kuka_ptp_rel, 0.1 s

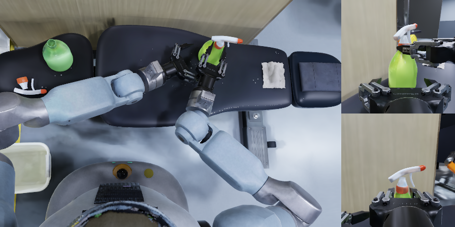R joints -55 45 -14 110 38 8 67, 531 -314 129, 93 -36 -9, -37 -93 1, 38. L joints 8 -77 60 -74 -54 -6 -5, 518 -277 58, 45 -86 -23, -89 -46 0, 104. Camera 140 0 986, 19 -17 -97, -3 -99 16

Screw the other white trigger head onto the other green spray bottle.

R: GRIP(38.8)
L: PTP_REL {A1 -0.55, A2 2.52, A3 -1.21, A4 -2.30, A5 0.64, A6 2.79, A7 2.94}
L: GRIP(102.3)
